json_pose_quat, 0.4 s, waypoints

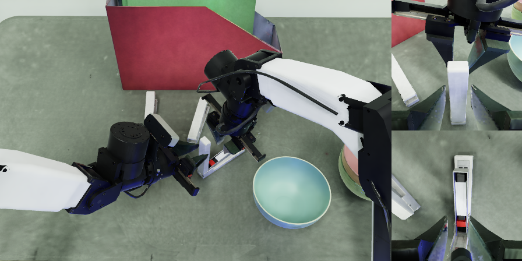R 345 -53 61, 10 16 -98, -79 -59 -18, 19. L 308 -1 90, 55 -72 -42, -79 -61 0, 27. Camera -111 -6 691, 62 1 -78, 2 -100 0
{"right": {"position": [0.345, -0.053, 0.061], "rotation": [0.096, -0.892, 0.442, -0.011], "gripper": 0.019}, "left": {"position": [0.308, -0.001, 0.090], "rotation": [0.239, 0.757, -0.372, 0.482], "gripper": 0.027}}

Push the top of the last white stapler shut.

{"right": {"position": [0.318, -0.067, 0.094], "rotation": [0.081, -0.834, 0.545, -0.010], "gripper": 0.018}, "left": {"position": [0.316, -0.012, 0.095], "rotation": [0.239, 0.755, -0.377, 0.481], "gripper": 0.022}}
